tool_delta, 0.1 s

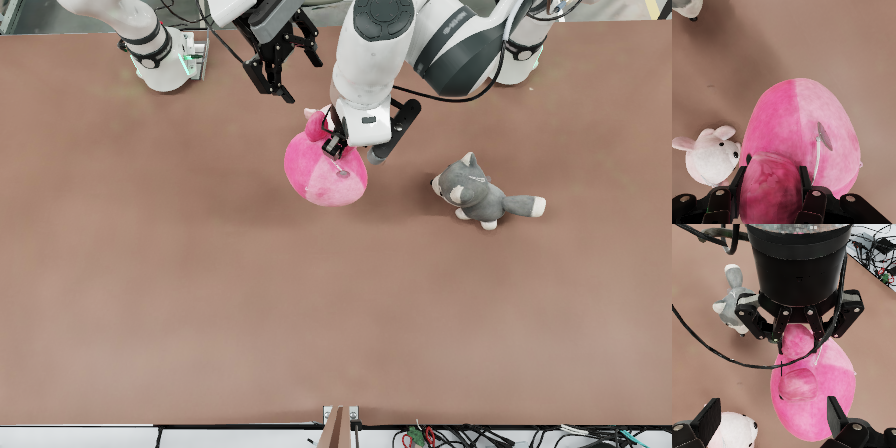R -71 598 484, 47 84 -28, -54 2 -84, 88. L -6 689 413, -14 99 10, -56 0 -83, 46. Camera 1041, -3 94 34, 100 3 0

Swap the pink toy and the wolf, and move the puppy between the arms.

R488504496497499500501 L493485488500496500460
